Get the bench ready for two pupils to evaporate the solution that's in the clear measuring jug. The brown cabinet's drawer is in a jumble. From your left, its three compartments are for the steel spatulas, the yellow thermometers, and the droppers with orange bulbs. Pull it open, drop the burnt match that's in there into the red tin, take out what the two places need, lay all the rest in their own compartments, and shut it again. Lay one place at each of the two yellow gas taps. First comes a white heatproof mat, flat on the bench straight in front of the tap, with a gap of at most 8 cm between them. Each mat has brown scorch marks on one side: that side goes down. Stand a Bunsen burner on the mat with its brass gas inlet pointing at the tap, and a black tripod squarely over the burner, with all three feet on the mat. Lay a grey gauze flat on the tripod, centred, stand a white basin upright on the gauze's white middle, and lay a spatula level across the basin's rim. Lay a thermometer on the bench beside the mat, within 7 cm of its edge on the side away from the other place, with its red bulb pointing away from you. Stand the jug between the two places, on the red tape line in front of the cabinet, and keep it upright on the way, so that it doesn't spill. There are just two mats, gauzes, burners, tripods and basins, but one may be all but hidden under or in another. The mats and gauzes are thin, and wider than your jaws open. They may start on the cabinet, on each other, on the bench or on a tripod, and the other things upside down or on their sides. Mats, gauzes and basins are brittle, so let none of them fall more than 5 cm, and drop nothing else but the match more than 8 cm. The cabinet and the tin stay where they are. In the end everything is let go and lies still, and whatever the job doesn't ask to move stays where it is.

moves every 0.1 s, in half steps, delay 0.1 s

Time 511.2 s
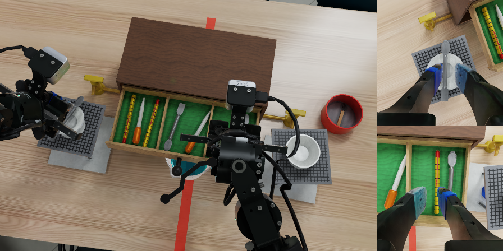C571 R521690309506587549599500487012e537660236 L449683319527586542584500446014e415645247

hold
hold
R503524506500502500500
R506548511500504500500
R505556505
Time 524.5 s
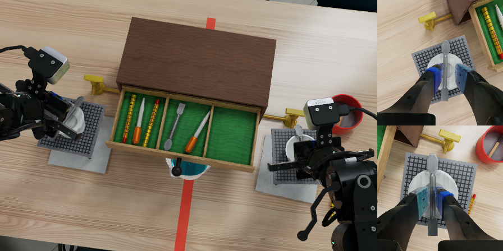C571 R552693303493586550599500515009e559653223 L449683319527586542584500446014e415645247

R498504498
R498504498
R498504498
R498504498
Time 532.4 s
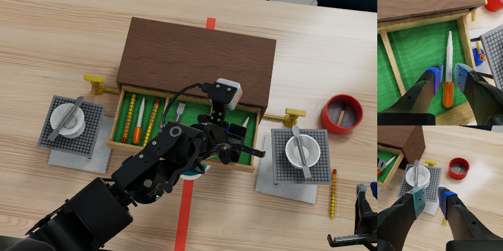C571 R567664281491551586599500511014e552633186 L526699310549581532584466458014e458659259

L499504496
L500480498
L500452498
L502436502
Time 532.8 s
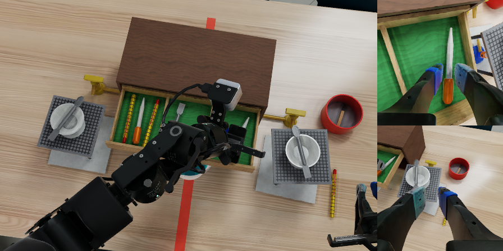C571 R567664281491551586599500511014e552633186 L525697308548583529585465460014e458659259

L505436507506500497500
L503464506
L503484506
L498494502
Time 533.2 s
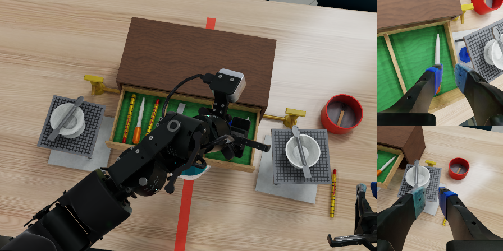C571 R567664281491551586599500511014e552633186 L526689309549582531584465459014e458658261

L498494502
L500494502
L500496502
hold
hold
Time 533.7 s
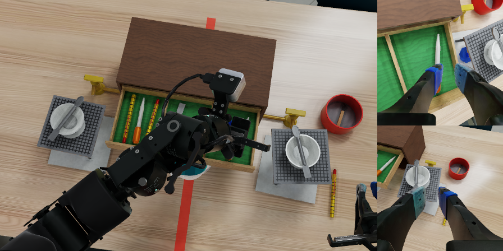C571 R567664281491551586599500511014e552633186 L526689309549582531584465459014e457658262

hold
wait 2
L469496509499498506500
L438494518498494514500
L408490532499488522500
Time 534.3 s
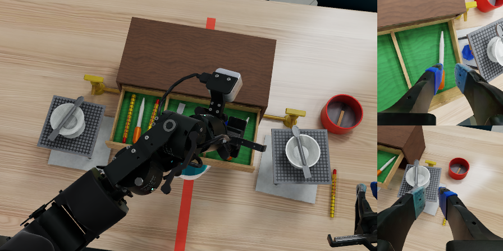C571 R567664281491551586599500511014e552633186 L520689310544585531587470460014e454657263

L396484536500488524500
L387482540500486526500
L387482540500486526500
L391484539500486526500
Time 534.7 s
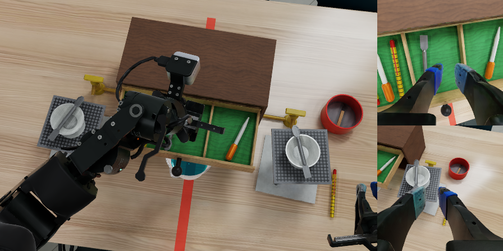C571 R567664281491551586599500511014e552633186 L497687317523592532594487468014e444654267

L390484537500488526500e462480514
L429508523500492516500
L470532513501496506500
L492530501
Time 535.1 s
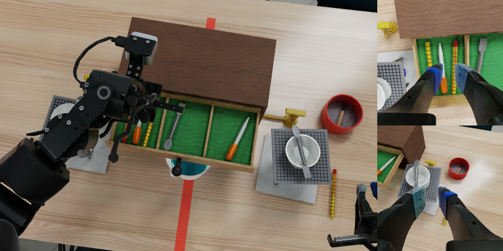C571 R567664281491551586599500511014e552633186 L481687323510593536597500474014e438652269

L495516497
hold
hold
hold
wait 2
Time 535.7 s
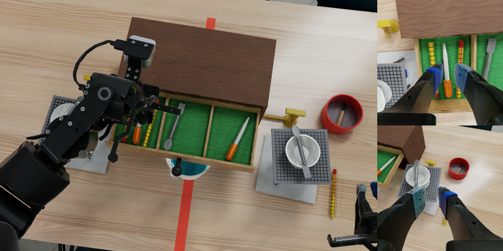C571 R567664281491551586599500511014e552633186 L481689323508594534597501474014e438652268

hold
hold
L502524500
L500548502
L497556494
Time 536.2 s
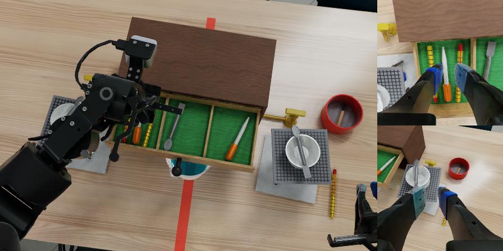C571 R567664281491551586599500511014e552633186 L481693324509593535597500474014e439653267

L495548495
L499532496
L499524492
L499512496
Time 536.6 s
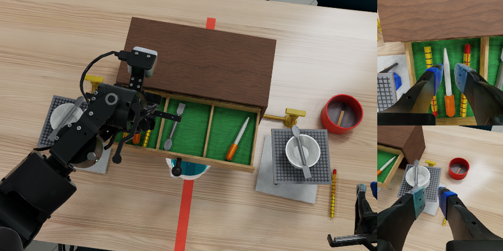C571 R567664281491551586599500511014e552633186 L481700323509593535597500474014e440654265

L499506496
L500502498498500500486
L500502498498500500486
L498502498498500500495
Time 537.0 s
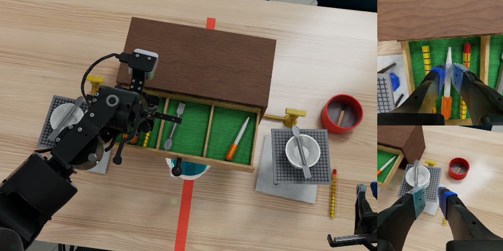C571 R567664281491551586599500511014e552633186 L481701323509593534597500474006e440655265

L498502498498500500495
L498502498498500500495
L498480500
L498456500
L502446502
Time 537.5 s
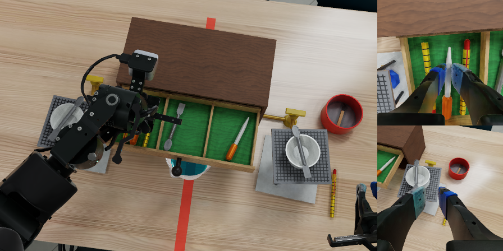C571 R567664281491551586599500511014e552633186 L481699321509595530597500474006e440654266

L504442510506500499495
L503466506
L501482506
L498494502
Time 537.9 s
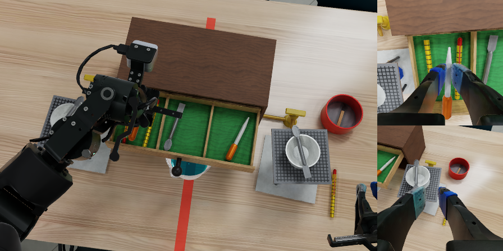C571 R567664281491551586599500511014e552633186 L481692322509595531597499474006e439653267

L499494504
L501494504
L501494504
L500494502
L500496502
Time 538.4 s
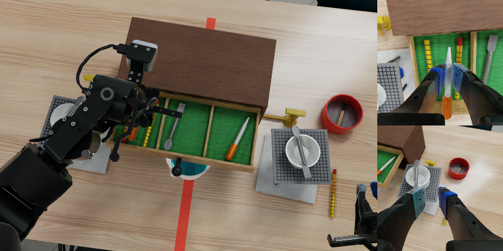C571 R567664281491551586599500511014e552633186 L481692322509594532596499474006e439653267

hold
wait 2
L532488495499504492495
L563478490496508486495
L601470484492514477495
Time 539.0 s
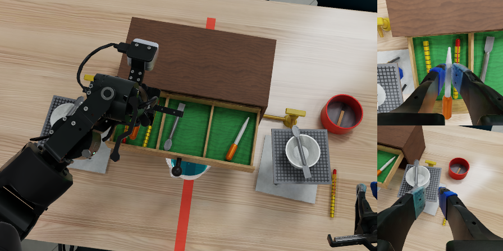C571 R567664281491551586599500511014e552633186 L486690322513594532596496472006e442653268

L618472480490516473495
L622498477488518476495
L622522477488518476495
L606544478488514478495
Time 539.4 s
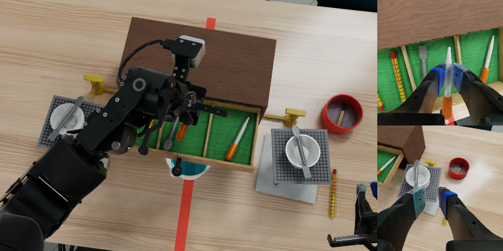C571 R567664281491551586599500511014e552633186 L511687318534591523589476462006e453653271

L592556480489512481495e545496501
L550558486491508491495e521496503
L509556495
L498538498
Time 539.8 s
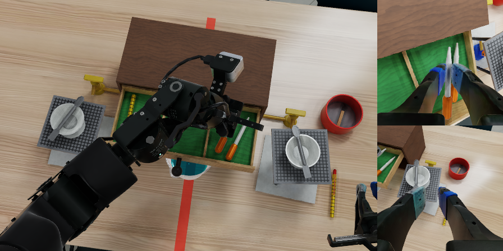C571 R567664281491551586599500511014e552633186 L523697316543588518585467458006e460653270

L499528494
L503516493498500498514
L505510491498500498509e494498503
L505506491498502498505e495498505
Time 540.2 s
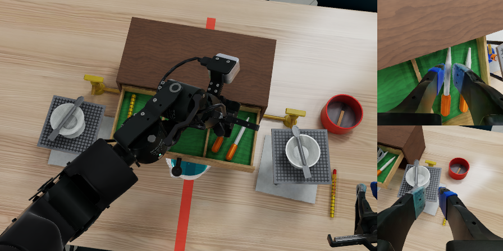C571 R567664281491551586599500511014e552633186 L523699316544588518584466458015e460653270

L499506494
L497506496
L497506496
L497480496
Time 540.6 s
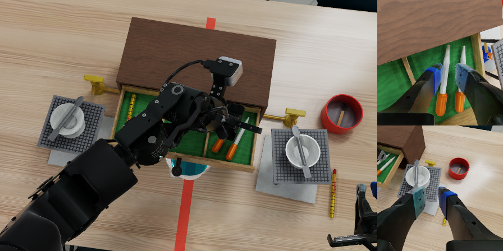C571 R567664281491551586599500511014e552633186 L523699316544588517584466458015e460652271

L498454498
L503438504
L509438505
L506464501
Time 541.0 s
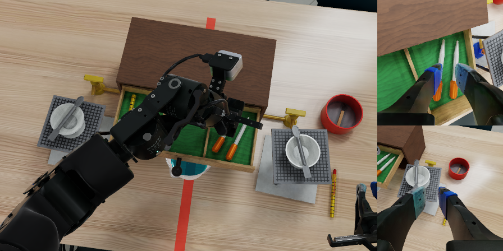C571 R567664281491551586599500511014e552633186 L522691315543589516585466459015e458651273

L504484501e493494509
L502494500e493494507
L502496502
L506494501
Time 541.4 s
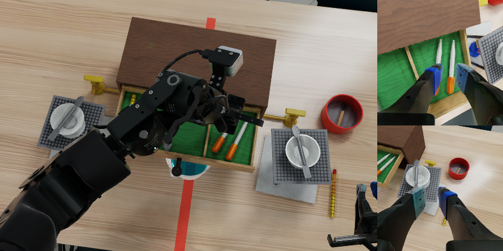C571 R567664281491551586599500511014e552633186 L522690315543589516585467458015e457651274

L506494499
L504496499
L504496501
hold
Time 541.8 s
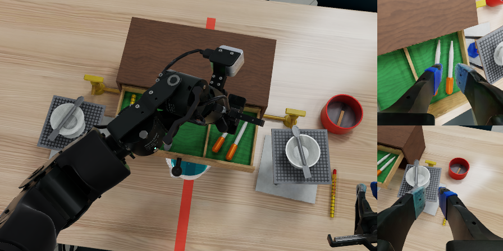C571 R567664281491551586599500511014e552633186 L523689315544589516584466458015e457651274

hold
hold
hold
L459496496509492509500
L418492494517486516500
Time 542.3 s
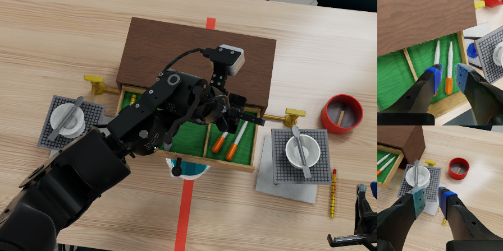C571 R567664281491551586599500511014e552633186 L521688316542589520586469459015e453651273

L385490487524482523500
L372486483528480526500
L374486481528482524500
L376490483526484522500e427510436
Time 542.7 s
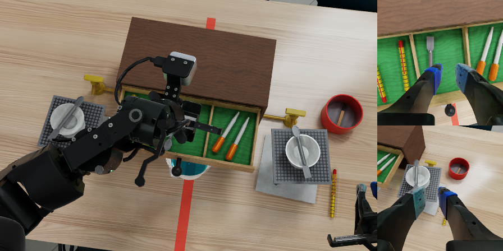C571 R567664281491551586599500511014e552633186 L494686315520588543595493470015e439652268

L429514485514490512500e468518440
L479530493
L500522498
L496510501e506508489
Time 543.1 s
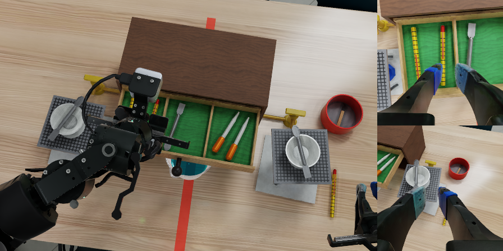C571 R567664281491551586599500511014e552633186 L485689313513586549596500473015e433654260

Le507506493
L498504498
L496504499
L496504501
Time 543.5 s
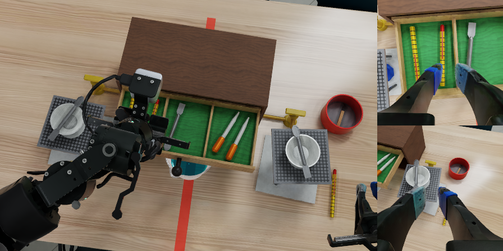C571 R567664281491551586599500511014e552633186 L485689313514586549596499473015e433655259

L496502501
hold
hold
hold
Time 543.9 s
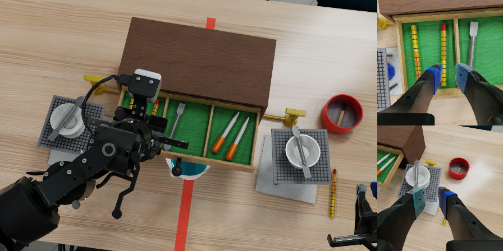C571 R567664281491551586599500511014e552633186 L485690313513586549596500474015e433655258

hold
L498522502
L495546505
L492554499
L494546499e525520466
L498530498e531520465
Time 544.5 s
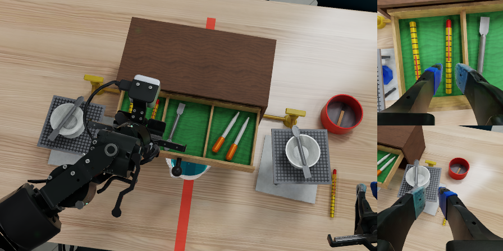C571 R567664281491551586599500511014e552633186 L484698314513586549596501473015e434657255

L499524492
L498510498
hold
L500502500498500502485
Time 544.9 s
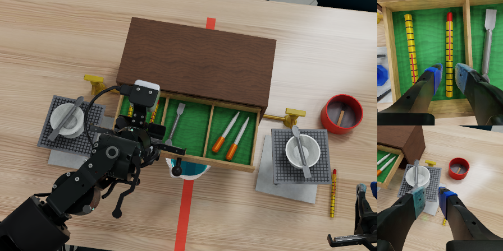C571 R567664281491551586599500511014e552633186 L484701313514586549596500474015e437659251

L500502500498500502485
L502504498498498500494
L500504498498498500494
L498502500500500500494
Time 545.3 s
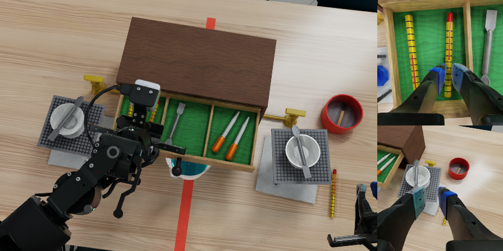C571 R567664281491551586599500511014e552633186 L484701314513586549597500474007e437659251

L498480502
L500456502
L502446502e512504500
L505440509506500497494e518506499
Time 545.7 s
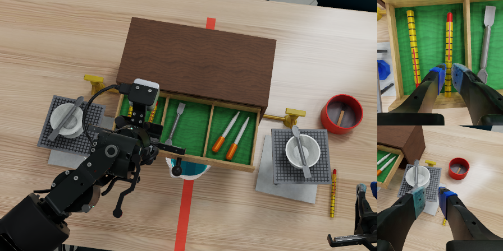C571 R567664281491551586599500511014e552633186 L483696313511587547597502474007e437659252

L507462505
L505484505
L503492506
L503492504
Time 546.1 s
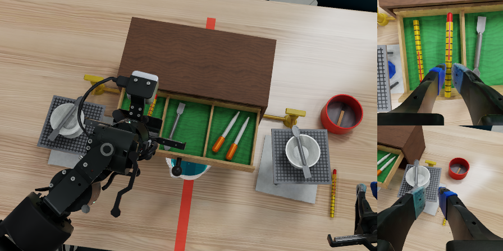C571 R567664281491551586599500511014e552633186 L483692313512587547597500474007e439659252

L503492504
L503492504
L503494504
L502496502
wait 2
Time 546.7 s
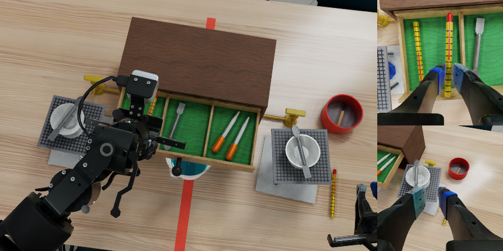C571 R567664281491551586599500511014e552633186 L484692313513587548597500474007e438659252

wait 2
L464490502
L426482503
L386476506500496502494
L375474503
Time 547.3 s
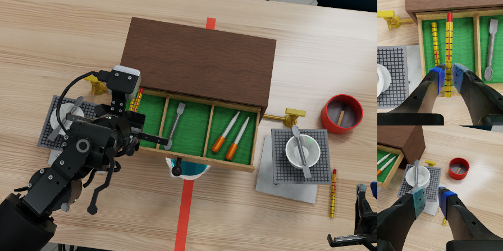C571 R567664281491551586599500511014e552633186 L471688314514587547597499474007e430656249

L367474504503494504494
L365480501503494504494
L366490494500494502494
L361498493498494502494
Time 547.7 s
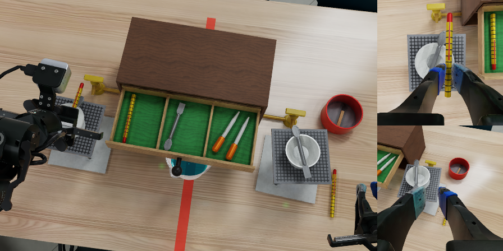C571 R567664281491551586599500511014e552633186 L445683315512586550597500477007e417648241

L369530488496492503494
L374556485498490502494
L418600478496492499494
L450626479496492501494
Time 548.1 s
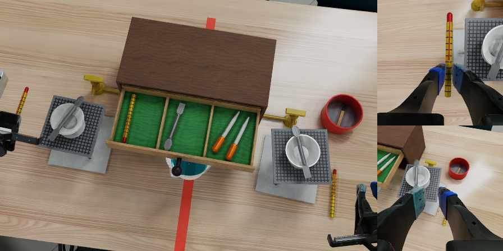C571 R567664281491551586599500511014e552633186 L422692314509585552598502481007e414644234

L484642474494494499494
L491638479494494499494
L494608485496496499494
L494582489
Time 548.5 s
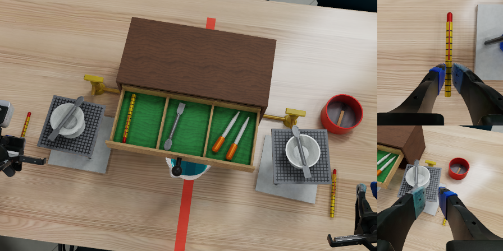C571 R567664281491551586599500511014e552633186 L420718310508586550599501483007e419649235

L495550495
L497532496
L498516498498500500514
L500506498498500498507
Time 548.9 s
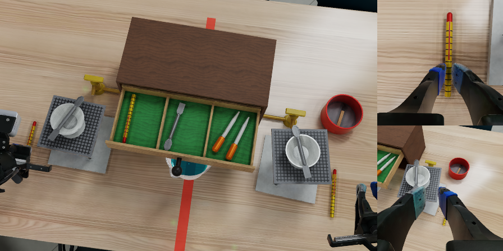C571 R567664281491551586599500511014e552633186 L419725310508586550599501484009e421652237

hold
L498502498
L498504498
L498502498
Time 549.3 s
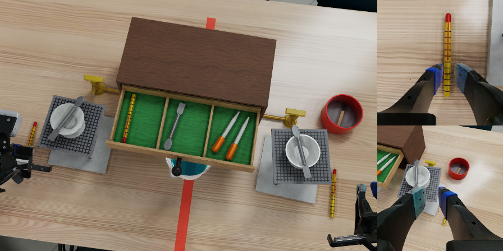C571 R567664281491551586599500511014e552633186 L419725310508586550599500484014e421652238

L499502496
L500476498
L500450498
L499438504
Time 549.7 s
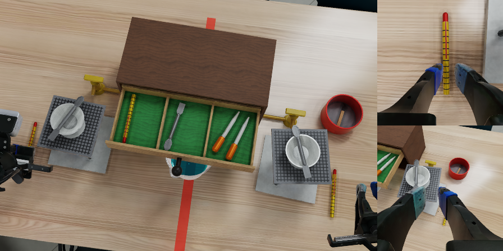C571 R567664281491551586599500511014e552633186 L420721309509587548599499483014e420651237

L499442506
L500468502
L498488502
hold
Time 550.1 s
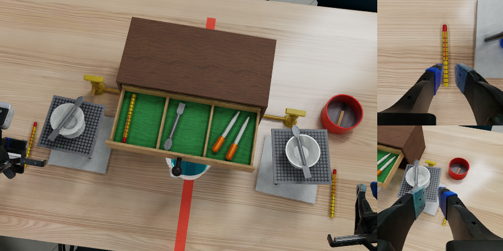C571 R567664281491551586599500511014e552633186 L420714310509586550598500483014e417648234

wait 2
L502466500
L504434501
L508398511
L514384510
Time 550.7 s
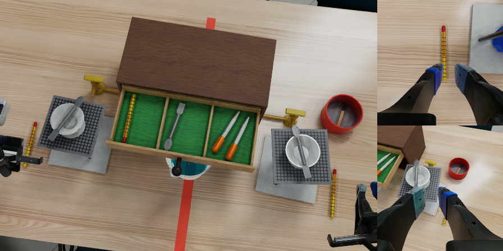C571 R567664281491551586599500511014e552633186 L421703309508587548599499484014e415646233

L541390516500504502500
L564404520496504503500
L596438532496504499500
L613470537496504499500
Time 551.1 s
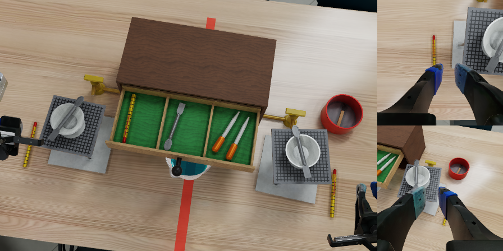C571 R567664281491551586599500511014e552633186 L431685313507589545599500485014e414644238

L621492534492504501500
L621494534492504501500
L621494536492504499500e551516595
L617500535492502501500e561506594
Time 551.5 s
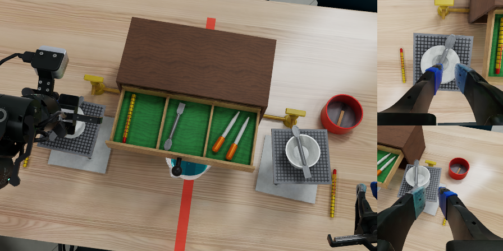C571 R567664281491551586599500511014e552633186 L456684319508592539598498483014e423649255

L609502536493502505500
L608506532490502504500
L562522521494500503500
L517538507
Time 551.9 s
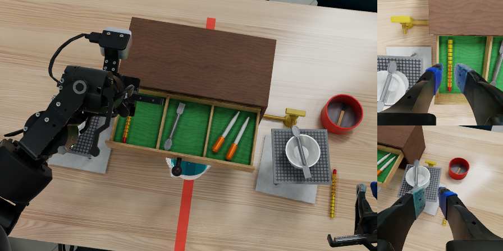C571 R567664281491551586599500511014e552633186 L477685325508593535598498481014e434651268

L490532502
L495514497
hold
hold
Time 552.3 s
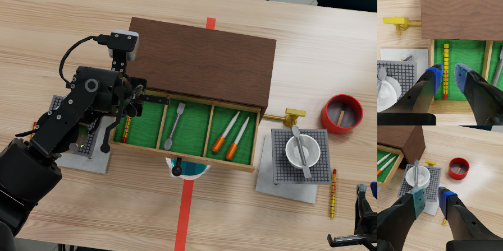C571 R567664281491551586599500511014e552633186 L475689325506594534599500483014e437652268

L502524502
L503548504
L501560496
L499552496
L501536494
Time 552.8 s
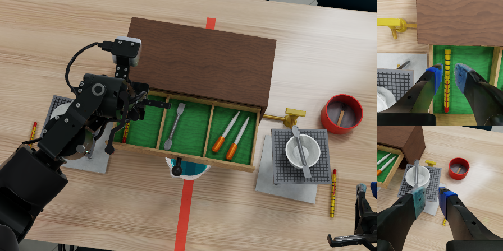C571 R567664281491551586599500511014e552633186 L475698326506593535598501483014e438653266

L501526492
L501514494
L501508496
L502504498500500500486
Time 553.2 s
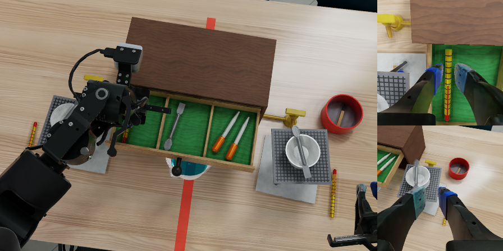C571 R567664281491551586599500511014e552633186 L475700326505594535599501483014e439654265

L502504498500500500486
L502504498500500500494
L502504498498500500494
L502504498498500500494
L502482500
L500460500
